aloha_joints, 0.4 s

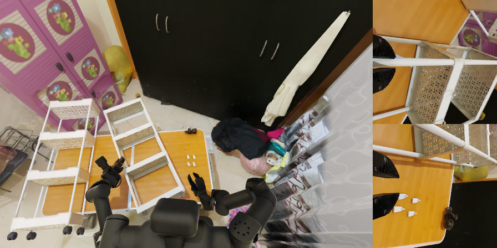R joints -62 -43 133 -111 -66 -30 -58, 369 -74 142, 77 33 -54, 38 -92 -2, 24. L joints 7 15 29 -112 60 59 23, 463 414 187, 74 5 -67, 41 -82 39, 14. Camera 26 -34 1446, 50 0 -87, 1 -100 0
[0.118, 0.257, 0.504, -1.951, 1.049, 1.021, 0.408, 0.13, -1.085, -0.747, 2.314, -1.932, -1.157, -0.516, -1.010, 0.23]

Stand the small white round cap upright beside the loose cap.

[0.118, 0.257, 0.504, -1.951, 1.049, 1.021, 0.408, 0.00, -0.901, -0.801, 2.341, -1.890, -0.748, -0.667, -1.173, 0.29]
